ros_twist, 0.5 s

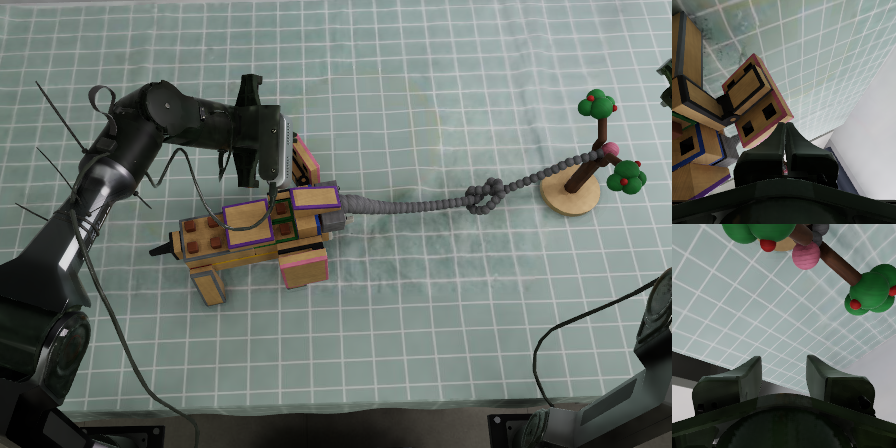R 424 -500 207, 45 -19 -87, 70 68 22, 38. L 411 44 179, 29 -61 -74, 90 -7 42, 0. Camera 3 -12 856, 38 -1 -93, -3 -100 0

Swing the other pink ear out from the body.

right_twist: {linear: {x: 0.000, y: 0.000, z: 0.000}, angular: {x: 0.00, y: 0.00, z: 0.00}}
right_gripper: {position: 0.038}
left_twist: {linear: {x: -0.002, y: 0.003, z: 0.031}, angular: {x: 0.01, y: 0.00, z: -0.01}}
left_gripper: {position: 0.000}
